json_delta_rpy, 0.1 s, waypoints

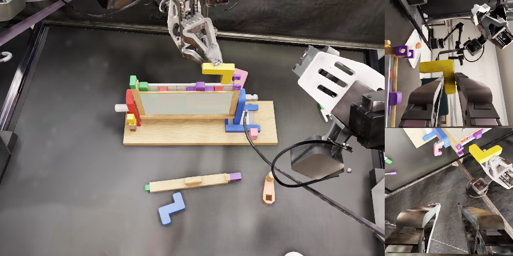R 137 -182 301, 76 25 -60, 9 88 47, 27. L 173 -38 234, -80 -60 -4, -7 3 100, 14. Camera -168 -42 699, 42 5 -90, 11 -99 -1

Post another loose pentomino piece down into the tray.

{"right": {"position": {"x": -0.5, "y": -0.4, "z": -0.4}, "rotation": {"roll": 0.0, "pitch": 0.0, "yaw": 0.1}}, "left": {"position": {"x": 12.3, "y": -2.9, "z": -6.5}, "rotation": {"roll": -2.4, "pitch": 3.1, "yaw": -0.3}, "grip": 0.00}}
